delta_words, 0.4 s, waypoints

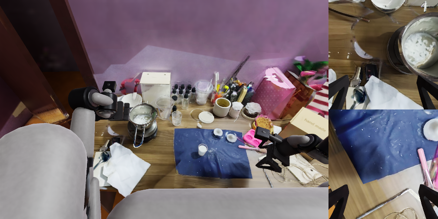R 372 581 315, -37 91 20, 47 0 88, 89. L -200 484 446, -1 85 53, 100 0 1, 89. Base. Camera 685, 0 71 70, 100 1 0

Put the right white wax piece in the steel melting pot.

R right 0 tipaway 0 L right 0 B519502501
